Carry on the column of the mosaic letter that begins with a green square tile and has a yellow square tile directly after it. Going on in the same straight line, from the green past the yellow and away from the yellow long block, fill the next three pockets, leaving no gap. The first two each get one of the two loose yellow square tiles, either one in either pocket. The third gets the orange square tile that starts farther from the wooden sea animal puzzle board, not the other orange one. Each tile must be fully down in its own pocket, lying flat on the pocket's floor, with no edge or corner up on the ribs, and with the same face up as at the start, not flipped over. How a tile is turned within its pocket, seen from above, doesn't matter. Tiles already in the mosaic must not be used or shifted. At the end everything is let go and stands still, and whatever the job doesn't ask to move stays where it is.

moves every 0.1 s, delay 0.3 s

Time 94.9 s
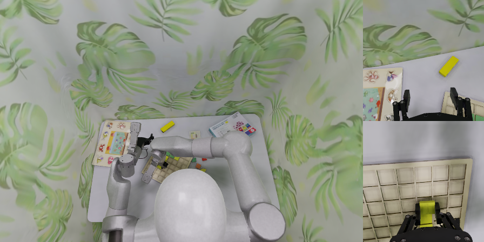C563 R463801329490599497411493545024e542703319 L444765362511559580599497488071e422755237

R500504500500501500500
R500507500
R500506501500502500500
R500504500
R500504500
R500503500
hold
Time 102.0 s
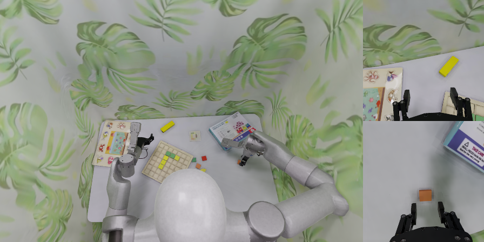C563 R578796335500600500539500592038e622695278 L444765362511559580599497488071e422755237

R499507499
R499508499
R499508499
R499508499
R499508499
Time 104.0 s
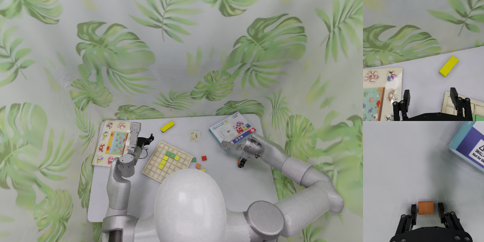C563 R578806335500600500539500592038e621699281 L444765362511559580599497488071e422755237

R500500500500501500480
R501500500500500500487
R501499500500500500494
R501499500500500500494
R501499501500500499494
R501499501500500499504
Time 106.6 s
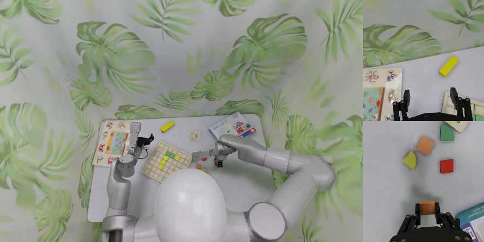C563 R538792331497600502484497599024e608698299 L444765362511559580599497488071e422755237

R440503492500480502500e454509524
R441503491500480502500e453508521
R440504490500480502500
R440504490500480501500
R441503491500481501500
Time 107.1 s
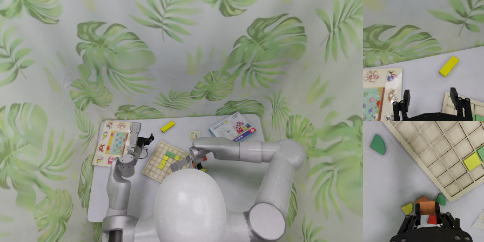C563 R509794328495600502451496587024e586701313 L444765362511559580599497488071e422755237

R441502491500481502500
R442504492500481502500
R443506492500481501500
R454511492500484501500
R465514492500488501500
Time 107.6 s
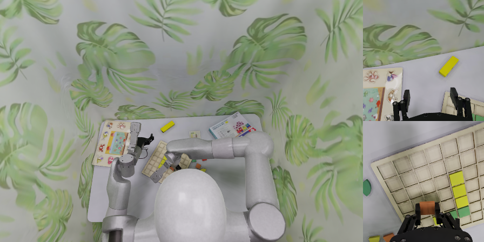C563 R479796325492600499424494565024e561703320 L444765362511559580599497488071e422755237

R479513494499492500500
R487510495499495500500
R495506497
R499503497
R500501499
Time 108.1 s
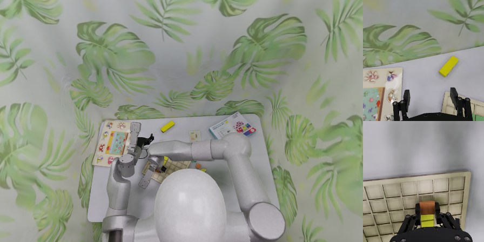C563 R461801323491600497411493546024e542705318 L444765362511559580599497488071e422755237

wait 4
R499504499
R499507500500501501500
R499505499
R500504499
R501504500
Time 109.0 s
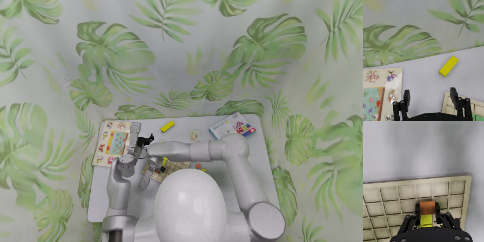C563 R460803322491600497411493545024e540706317 L444765362511559580599497488071e422755237

R500503500
R500502499
R500502499
R500502499
R500502499
R500502499
R500502499
R500502499
R501501499
R502501500
R504501500
R505501500
R505501500
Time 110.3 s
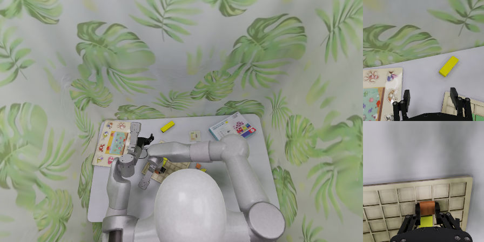C563 R460804322490599497411492546024e541707317 L444765362511559580599497488071e422755237

R503501500
R502501500
R502501500
R502501500
R502501500
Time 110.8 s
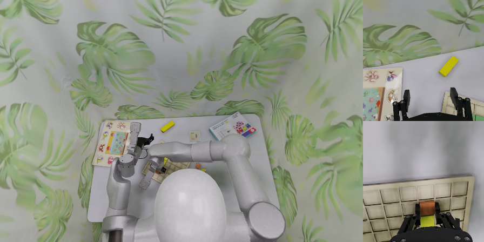C563 R461804322490599497411492546024e542707317 L444765362511559580599497488071e422755237

hold
R501501500500501499514
R501500500500501499509
R502501500500500499505
R502501499
R502501499
R502501499
R502501499
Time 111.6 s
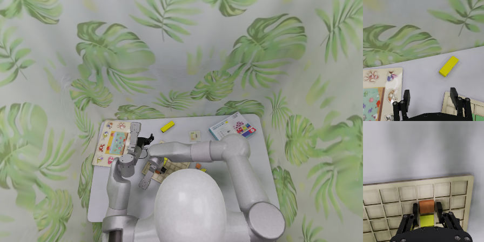C563 R461804322490599498412492546032e541707317 L444765362511559580599497488071e422755237

R502501500
R501501500
hold
R501496500
R500491500
R496491494501499495492
R493493488503499490492
R489497484503498494484
R488504474497501500488e498543480
R492504479496501501493
R495505487497501501500
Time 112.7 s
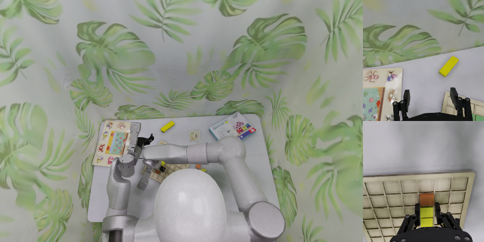C563 R461800322500600503410499544023e538710315 L444765362511559580599497488071e422755237

R497505496
R498505498
R498504498
R499502500
R500500502
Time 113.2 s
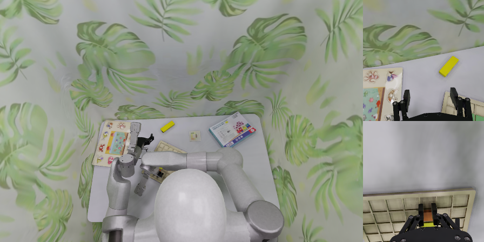C563 R458803317500600501411499545014e537722310 L444765362511559580599497488071e422755237

R499499502
R499498502
R499498502
R500498503
R499498502e499492504
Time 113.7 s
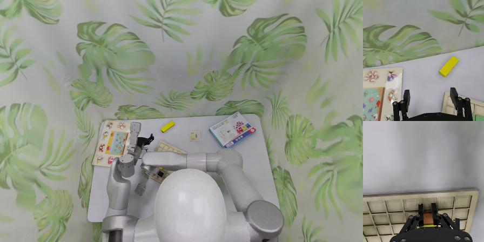C563 R459805317500600500411500545014e537723310 L444765362511559580599497488071e422755237

R499498502e499492504
R499498504
R498498501
R498499500
R498499500
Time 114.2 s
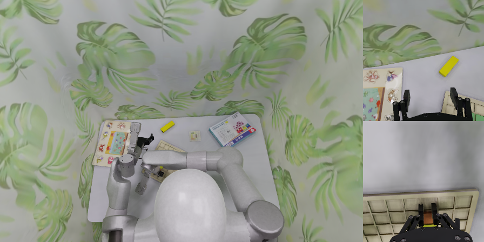C563 R459804318500600500411500545014e537721310 L444765362511559580599497488071e422755237

R498499500
R498498500
R498498500
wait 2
R499493499
R498488498
R500490503500499500526
R503494507500500500526e501482509
R504496508500500500517e501480510
R505496514
R504497509
